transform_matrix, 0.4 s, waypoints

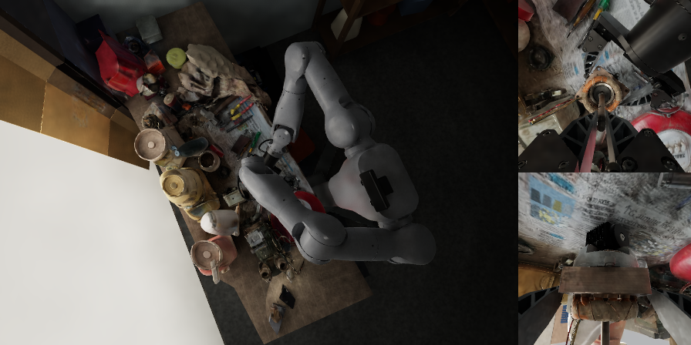R 315 -198 80, 67 47 -57, -58 82 0, 81. L 327 -186 172, 0 0 -100, -96 27 0, 8. Camera 361 -79 1352, -5 -11 -99, -92 39 0
right matrix: -0.468 -0.577 0.670 0.315 -0.329 0.817 0.474 -0.198 -0.820 0.001 -0.572 0.080; gripper: 0.081
left matrix: -0.274 -0.962 -0.003 0.327 -0.962 0.274 0.000 -0.186 0.000 0.003 -1.000 0.172; gripper: 0.008

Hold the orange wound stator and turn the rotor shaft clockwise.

right matrix: -0.468 -0.577 0.669 0.315 -0.329 0.817 0.474 -0.198 -0.820 0.001 -0.573 0.080; gripper: 0.041
left matrix: -0.274 -0.962 -0.003 0.327 -0.962 0.274 0.000 -0.187 0.000 0.003 -1.000 0.172; gripper: 0.000
